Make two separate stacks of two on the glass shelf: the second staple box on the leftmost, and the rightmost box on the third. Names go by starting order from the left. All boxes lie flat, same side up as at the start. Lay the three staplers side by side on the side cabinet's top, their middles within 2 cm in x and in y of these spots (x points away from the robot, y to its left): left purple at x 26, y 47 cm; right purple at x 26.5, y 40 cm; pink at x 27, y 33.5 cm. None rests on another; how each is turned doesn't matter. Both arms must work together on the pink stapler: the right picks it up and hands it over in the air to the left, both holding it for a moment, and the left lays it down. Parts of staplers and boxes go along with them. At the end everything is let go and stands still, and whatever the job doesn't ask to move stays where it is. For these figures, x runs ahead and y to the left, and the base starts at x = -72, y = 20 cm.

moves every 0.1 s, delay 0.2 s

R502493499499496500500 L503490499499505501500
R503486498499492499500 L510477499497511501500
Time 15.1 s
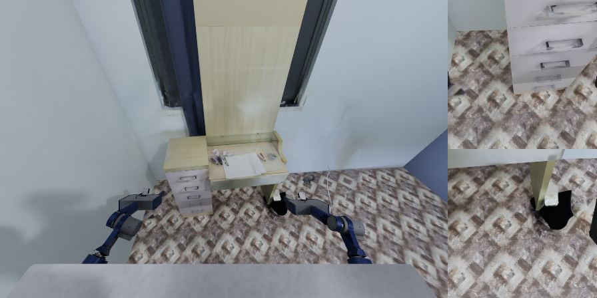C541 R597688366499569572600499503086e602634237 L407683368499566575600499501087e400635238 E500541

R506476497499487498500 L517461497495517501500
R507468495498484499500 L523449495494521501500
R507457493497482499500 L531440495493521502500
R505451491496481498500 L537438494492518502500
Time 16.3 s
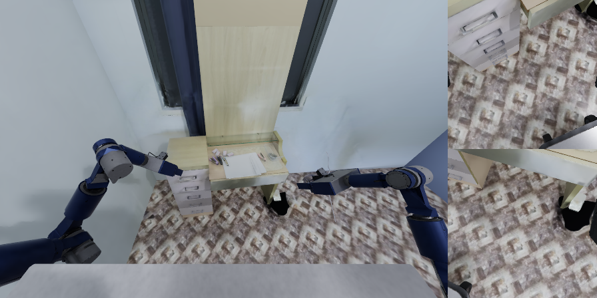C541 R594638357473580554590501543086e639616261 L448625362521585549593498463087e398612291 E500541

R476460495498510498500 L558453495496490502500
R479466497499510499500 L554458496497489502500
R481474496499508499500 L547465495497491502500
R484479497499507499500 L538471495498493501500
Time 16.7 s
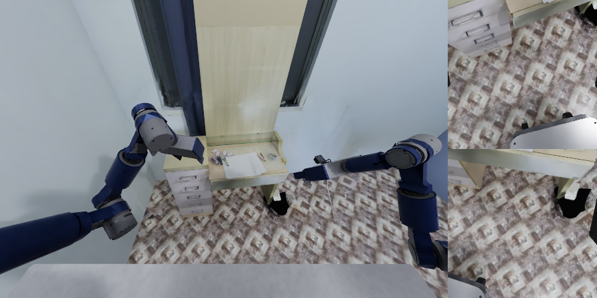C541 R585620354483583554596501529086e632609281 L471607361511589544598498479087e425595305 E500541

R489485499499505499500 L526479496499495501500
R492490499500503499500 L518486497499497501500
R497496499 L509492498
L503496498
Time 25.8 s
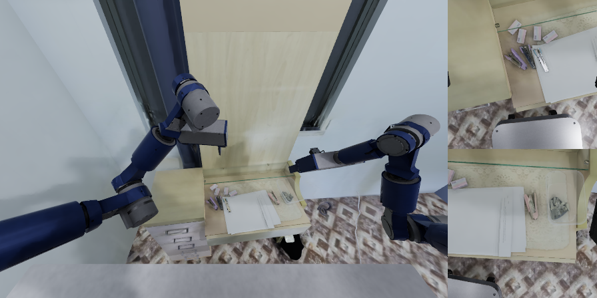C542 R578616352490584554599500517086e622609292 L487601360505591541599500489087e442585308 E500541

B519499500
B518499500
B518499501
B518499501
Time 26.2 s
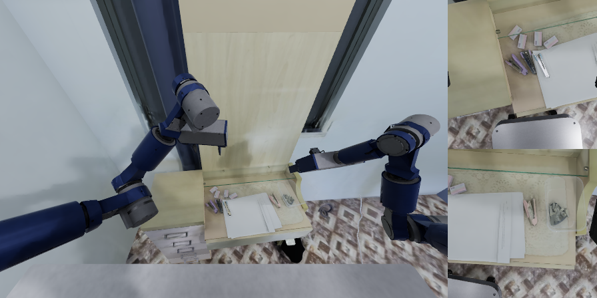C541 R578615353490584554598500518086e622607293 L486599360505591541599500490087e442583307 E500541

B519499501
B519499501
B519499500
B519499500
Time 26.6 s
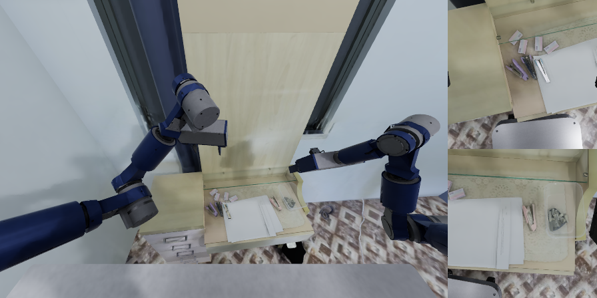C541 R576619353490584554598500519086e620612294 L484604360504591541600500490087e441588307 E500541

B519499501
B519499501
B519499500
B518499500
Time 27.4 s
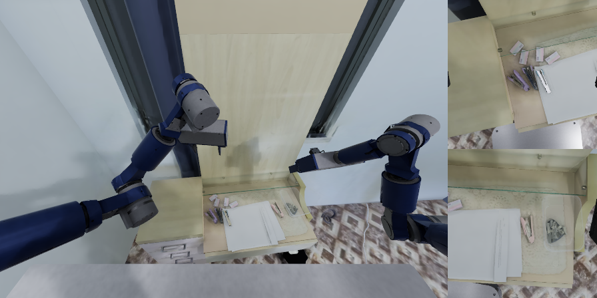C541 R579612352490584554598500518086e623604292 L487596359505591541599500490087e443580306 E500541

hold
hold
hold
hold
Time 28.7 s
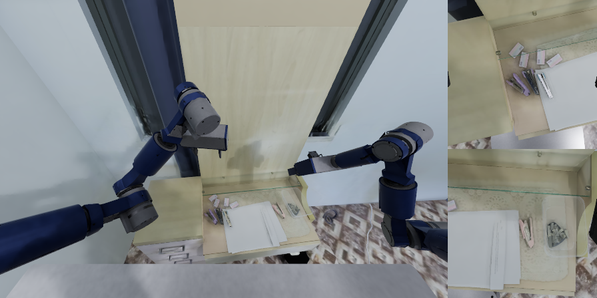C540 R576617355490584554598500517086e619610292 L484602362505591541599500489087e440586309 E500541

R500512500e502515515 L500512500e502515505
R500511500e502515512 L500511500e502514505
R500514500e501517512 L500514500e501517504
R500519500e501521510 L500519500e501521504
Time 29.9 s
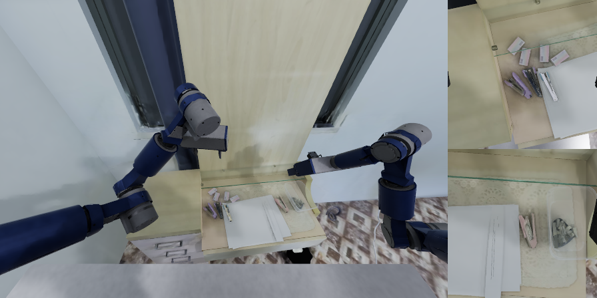C541 R579621350491584554599500517086e622612286 L488605357505591541599500488087e443588304 E500541

R500511500e501515512 L500511500e502514505
R500515500e501518511 L500514500e502517504
R500519500e501521510 L500518500e502521504
R500517500e502520513 L500517500e502520505
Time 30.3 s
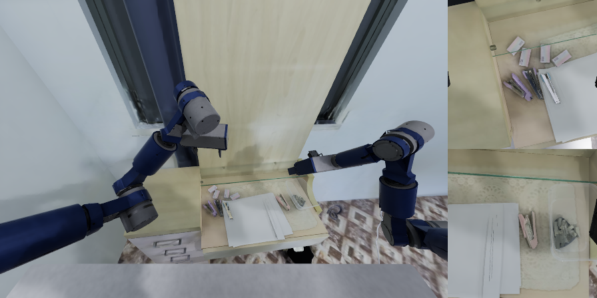C542 R578617349490584554598500518086e621609287 L486602357505591541599500489087e442585303 E500541

R500518500e502521513 L500519500e502522505
R500518500e501521511 L500519500e501521504
R500518500e501521513 L499518500e502521505
R500512500e502515513 L500511501e502515505
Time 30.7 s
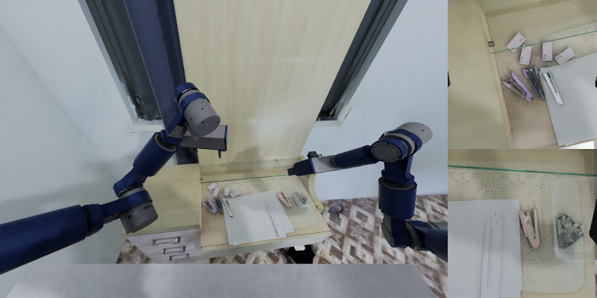C542 R577620353490584554598500518086e621611290 L485604359504591541599500490087e441587306 E500541

R500511500e502514511 L501511500e502514504
R500514500e501517511 L500514500e501517504
R500519500e501521509 L500519500e501521503
R500517500e501520512 L499518500e502520504
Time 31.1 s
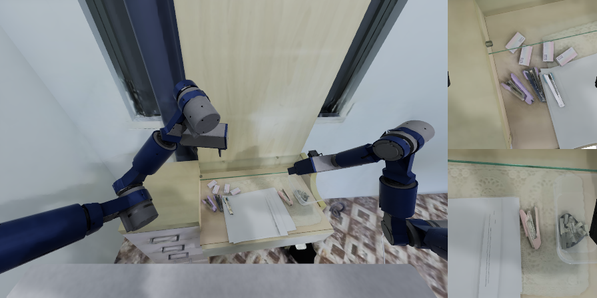C541 R578620355490584554598500517086e621612293 L487604363505591542599500488087e442588309 E500541

R500518500e501522512 L500519500e502522504
R500518500e501521510 L500518500e501520504
R500519500e501521507 L500518500e501520503
R500517500e501520510 L501517500e502519504
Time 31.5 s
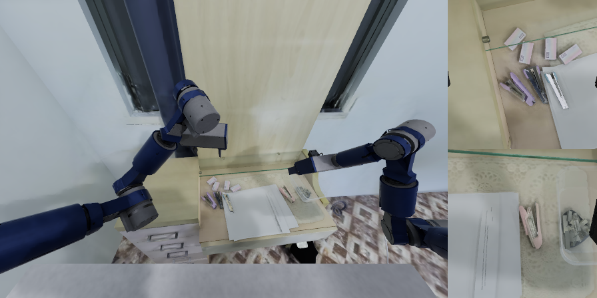C541 R577615349490584554598500518086e621607287 L486600356505591541599500489087e442584302 E500541

R500519500e502521510 L500519500e502521504
R500512500e502515508 L500512500e501515503
R500505500e501508511 L500505500e502507504
R500504501e501507509 L500504501e501506503
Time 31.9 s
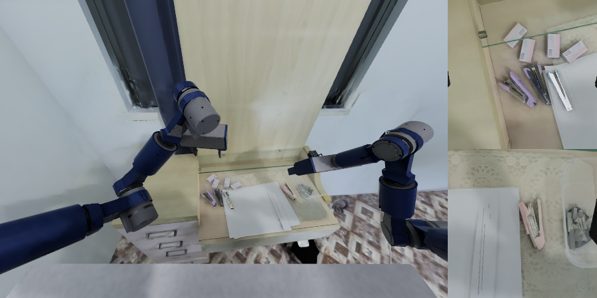C542 R580622348490584554598500518086e623614286 L488607356505591541599500489087e444590302 E500541

R500503500e501505507 L500503500e501505503
R500503500e501505507 L500503500e501505503
R500503500e501505508 L500503500e501505503
R500503500e501505509 L500503500e501505503
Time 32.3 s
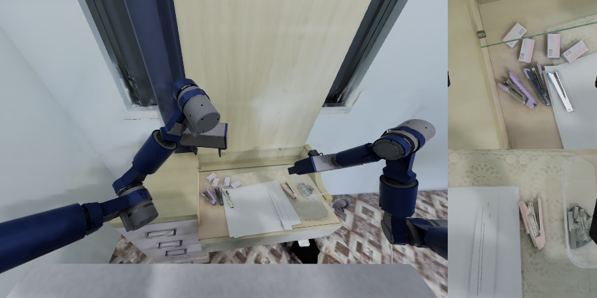C542 R576618349490584554598500518086e620610288 L484602356505591541599500489087e441586303 E500541

R501503500e502505510 L500503500e501506504
R500503500e502506510 L500503500e501506504
R500503500e501506511 L500503500e502506504
R500503500e501506512 L500503500e502506504
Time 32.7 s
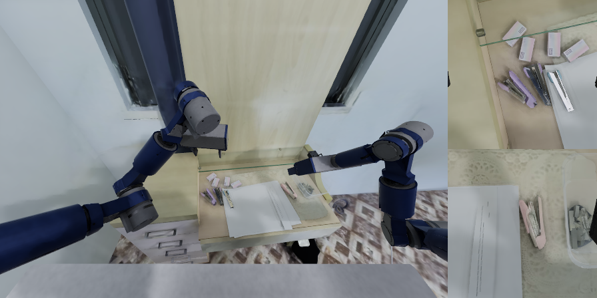C542 R576619349490584554598500518086e620611287 L485603356504591541599500489087e441587302 E500541

R500503500e502506513 L500503500e502506505
R500503500e502507513 L500503500e502506505
R500503500e501507514 L500503500e502507505
R500504501e501507510 L500504500e501507504
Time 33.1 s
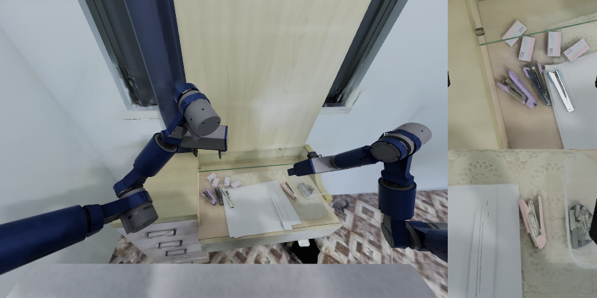C542 R576620349490584554598500518086e620612287 L485604356505591541599500489087e441588302 E500541

R500503500e501505508 L500503500e501505503
R500502500e501504509 L500502500e501504503
Re501504509 Le501504504
Re501503510 Le501503504
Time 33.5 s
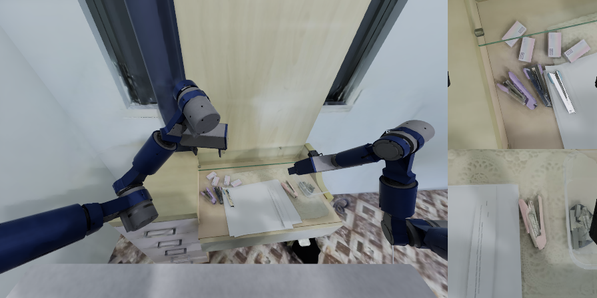C542 R578618350490584554598500518086e621611287 L486603357505591541599500489087e442587303 E500541

Re502503510 Le501503504
Re502503510 Le502503503
Re501503510
Re501504510
Re501503510
Re502503510
L500512498497494499481
L500524495494488498481
L501541491489481497473
L501553489486475496478
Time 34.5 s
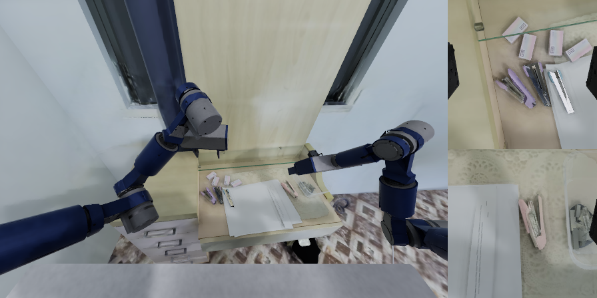C542 R578618350490584554598500518086e621611287 L486606356503592539600499495073e443588302 E500541

L501559487485472495480
L501560486484471495485
L502561486484471496493
L502559487485472496500
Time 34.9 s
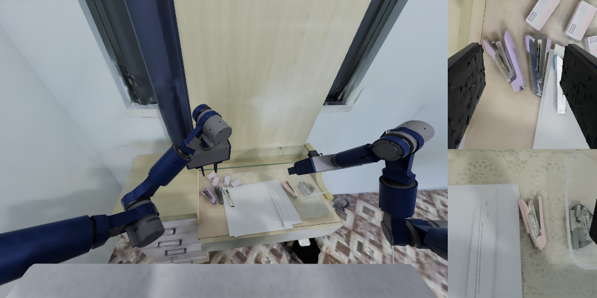C542 R578618350490584554598500518086e621611287 L486629352498598519594495534042e447594297 E500541

L498553490490481497500
L494543495495491498500
L496531497498497499500
L495520499
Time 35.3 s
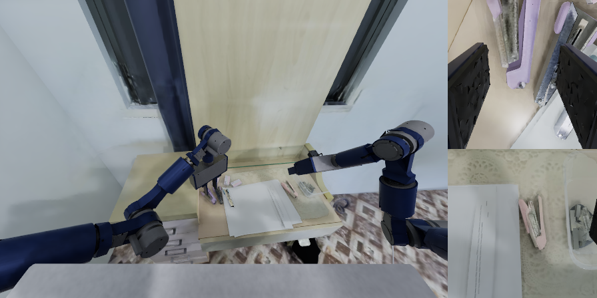C542 R578618350490584554598500518086e621611287 L487650347499600501578500563038e449599292 E500541

L497510499
L499503499
hold
hold
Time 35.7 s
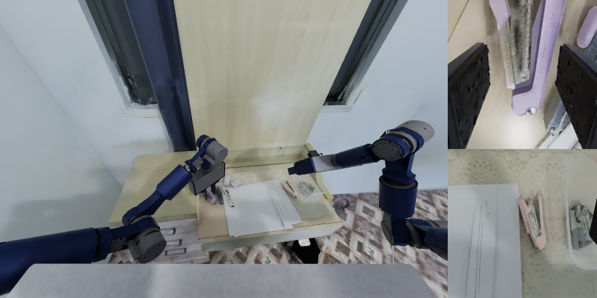C542 R578618350490584554598500518086e621611287 L485659346500600499576500565038e446603291 E500541

hold
L501501501500500500473
L501502501500500500473
L501504500500500500489
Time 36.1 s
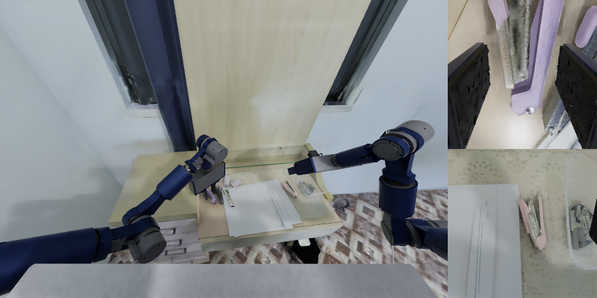C542 R578618350490584554598500518086e621611287 L485659346500600500576500565030e446604290 E500541

L500506500
L500506500
L500506500
L500504500
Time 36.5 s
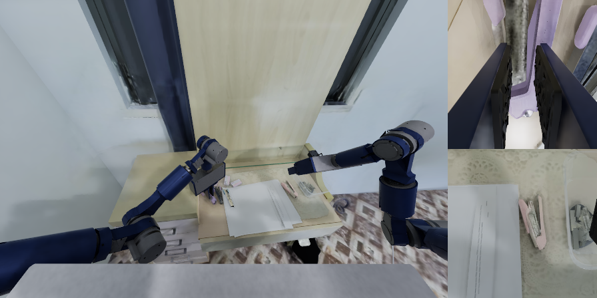C542 R578618350490584554598500518086e621611287 L485661346500600500576500565012e446604290 E500541

L500500500
hold
hold
hold
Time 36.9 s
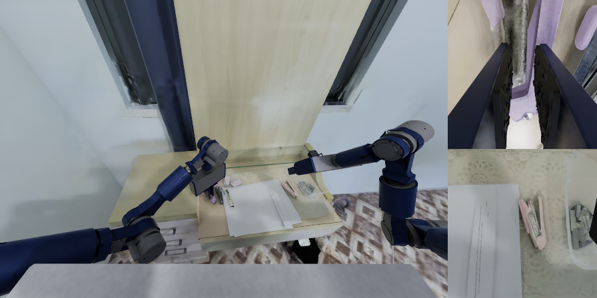C542 R578618350490584554598500518086e621611287 L485661346500600500576500565011e446604290 E500541

L501502493
L502502486
L502502483
L501502483
L501503483
L502502486
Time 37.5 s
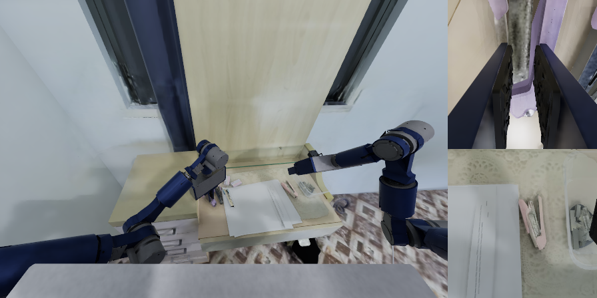C542 R578618350490584554598500518086e621611287 L486661342501600501576499565011e447608287 E500541

L501502490
L500502494
L500494498
L501487501
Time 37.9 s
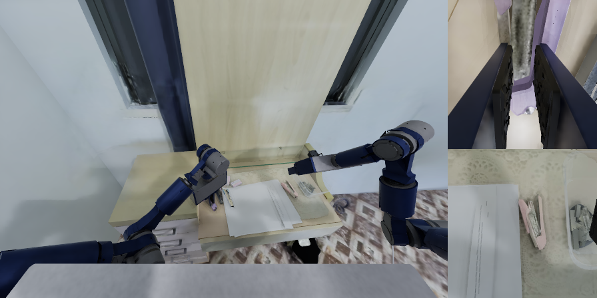C542 R578618350490584554598500518086e621611287 L487661337501600501576499565011e447610284 E500541

L504478500496500504518
L508470500494500507518
L509473501495500506523
L508481501496500504517
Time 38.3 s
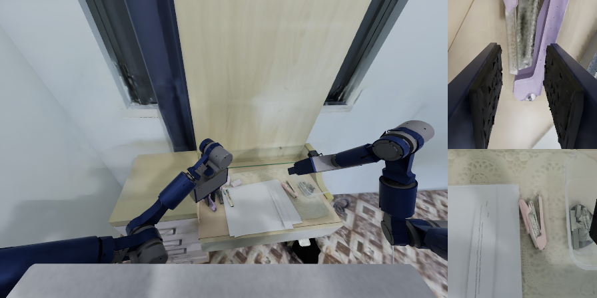C542 R578618350490584554598500518086e621611287 L487655336496600496576506565026e450605286 E500541

L504495500498500502505
L500507500
L499507499
L500502500
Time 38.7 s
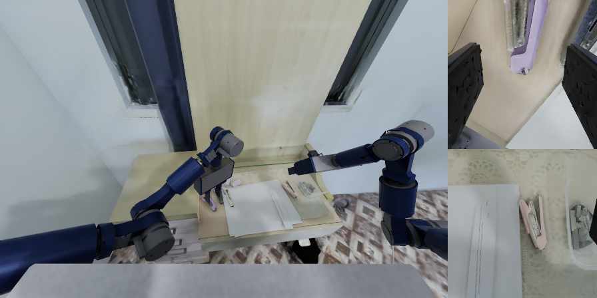C542 R578618350490584554598500518086e621611287 L489649337491599492575512565046e454595291 E500541

hold
hold
L499508501500502500500
L497516502500504500500
L497520502500504500500
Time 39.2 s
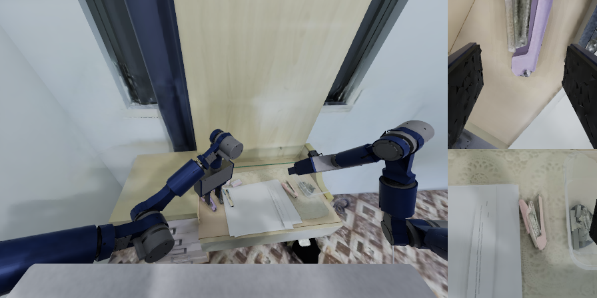C542 R578618350490584554598500518086e621611287 L489651336491599491576513564046e454597290 E500541

L497523501500504500500
L498521499
L498518498
L498514499
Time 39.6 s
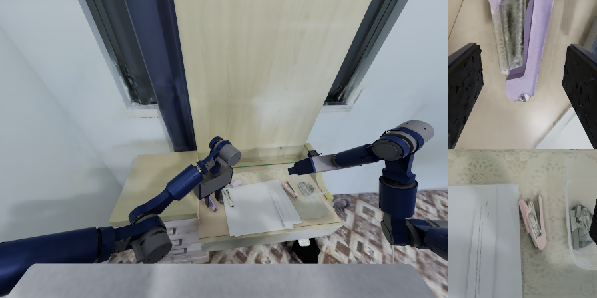C542 R578618350490584554598500518086e621611287 L488659337491599492579512560046e452600290 E500541

L498511499
L499507499500500500476
L500503500500500500476
L500501501500500500489
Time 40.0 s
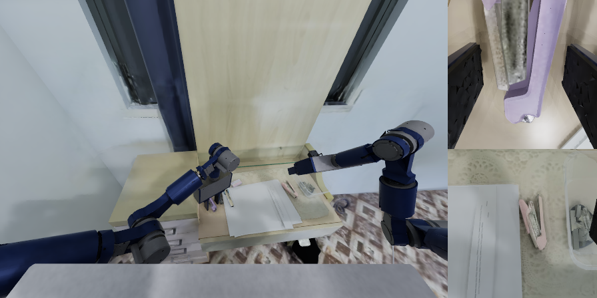C542 R578618350490584554598500518086e621611287 L487664336491599492579512560040e451602288 E500541

L500500501500500500489
L501489501500500500489
L502478501
L502478502
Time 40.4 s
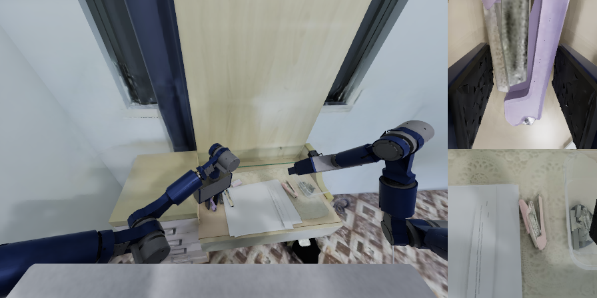C542 R578618350490584554598500518086e621611287 L487664336490599492579513560034e451602289 E500541

L503481502
L502490501
L501498500
L500500500
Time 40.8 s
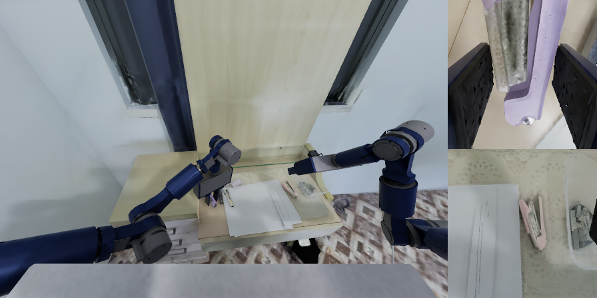C542 R578618350490584554598500518086e621611287 L488657337490599492579513560034e452599290 E500541

hold
L501489501
L502479502500501500490
L503466503500503500490
L504455504500504500490
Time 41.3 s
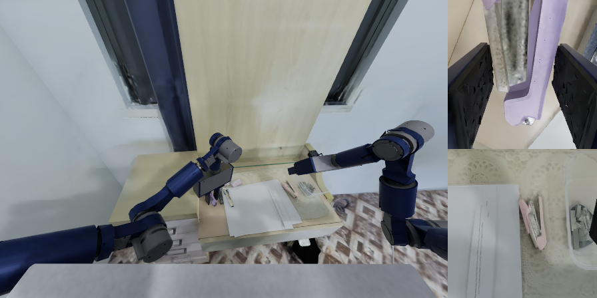C542 R578618350490584554598500518086e621611287 L488653337490599492579513560034e453596291 E500541

L501455504501505500490
L496461504501505500490
L476477504500507500490
L458491504500510500490
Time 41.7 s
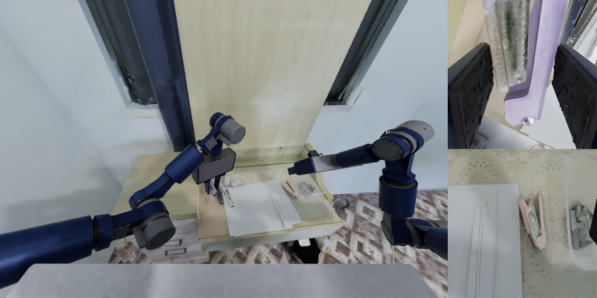C542 R578618350490584554598500518086e621611287 L488636339490599493583513555034e454589294 E500541

L445499504500512500490
L438502504500514500490
L435502504500514500490
L435502504499513501490
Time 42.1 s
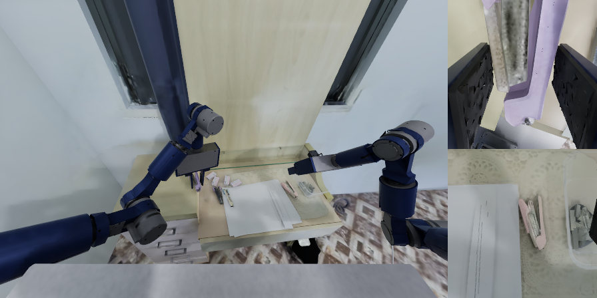C542 R578618350490584554598500518086e621611287 L470631340490599495591512540034e445594298 E500541

L435501505500513501490
L437500505500514500490
L445501504500512500490
L451502503500510500490
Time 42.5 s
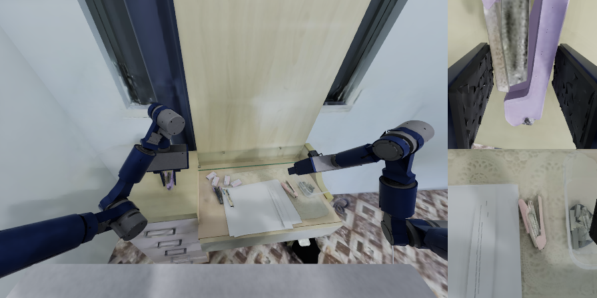C542 R578618350490584554598500518086e621611287 L443631342488599497597512519034e426602300 E500541

L471511502500506500490
L485519501500502501490
L495517500
L499512500
